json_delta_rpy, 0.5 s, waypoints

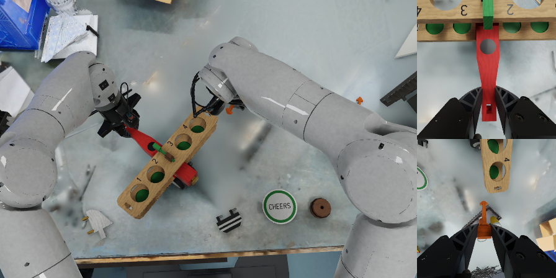R 516 -89 258, 27 -13 -95, 74 67 12, 23. L 489 209 105, -17 -19 -97, -76 65 0, 24. Camera 120 6 1026, 34 -2 -94, -5 -100 0

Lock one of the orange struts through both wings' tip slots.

{"right": {"position": {"x": 2.8, "y": 80.9, "z": -4.9}, "rotation": {"roll": -12.9, "pitch": -4.8, "yaw": 6.6}, "grip": 0.00}, "left": {"position": {"x": 0.0, "y": -0.1, "z": 0.0}, "rotation": {"roll": 0.0, "pitch": 0.0, "yaw": -0.1}, "grip": 0.00}}
